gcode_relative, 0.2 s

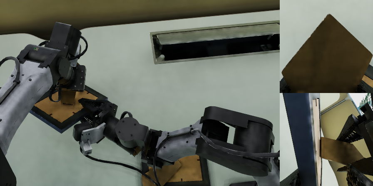R 269 171 135, 67 74 -8, 43 -29 85, 47. L 354 202 137, 33 4 -94, -16 -98 -9, 52. Camera -44 51 855, 43 -5 -90, -12 -99 0

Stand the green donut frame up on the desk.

T1 G91 G1 X-0.9 Y-0.4 Z-0.9 A-0.3 B0.1 C-0.1 S42.6
T2 G91 G1 X0.0 Y0.0 Z0.0 A0.0 B0.0 C0.0 S41.3
